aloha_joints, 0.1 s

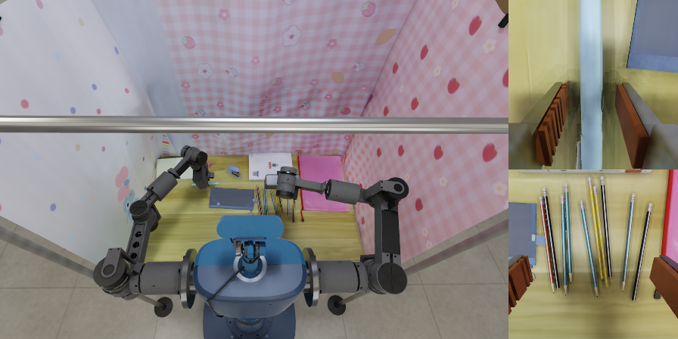R joints 20 82 -87 -95 -89 -101, 418 -130 186, 34 1 -94, 1 -100 0, 68. L joints -2 88 -34 -94 78 57, 540 220 26, 8 -17 -98, -100 -6 -7, 27. Camera -172 3 1196, 56 -2 -83, -1 -100 2
[-0.030, 1.535, -0.587, -1.641, 1.356, 0.987, 0.40, 0.346, 1.423, -1.523, -1.665, -1.546, -1.771, 1.00]

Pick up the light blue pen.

[-0.015, 1.533, -0.600, -1.628, 1.337, 0.977, 0.00, 0.346, 1.423, -1.523, -1.665, -1.546, -1.771, 1.00]
